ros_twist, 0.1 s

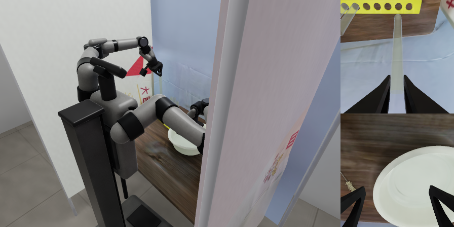R 307 -193 167, 0 -2 -100, 4 100 -2, 89. L 527 228 323, 41 -11 -90, 25 97 0, 18. Camera -433 -666 909, 63 53 -56, 64 -77 0

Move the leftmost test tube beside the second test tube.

right_twist: {linear: {x: 0.000, y: 0.000, z: 0.000}, angular: {x: 0.00, y: 0.00, z: 0.00}}
right_gripper: {position: 0.089}
left_twist: {linear: {x: -0.017, y: -0.054, z: 0.001}, angular: {x: 0.00, y: 0.00, z: 0.00}}
left_gripper: {position: 0.013}
